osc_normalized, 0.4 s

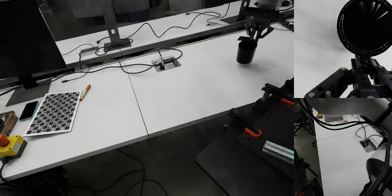R 441 -417 120, 5 6 -100, 99 10 5, 16. Camera 33 470 523, 68 -35 -65, -55 -82 -13

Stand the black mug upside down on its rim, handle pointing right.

[0.023, -0.053, -0.143, 0.205, 0.046, -0.052, 1.00]
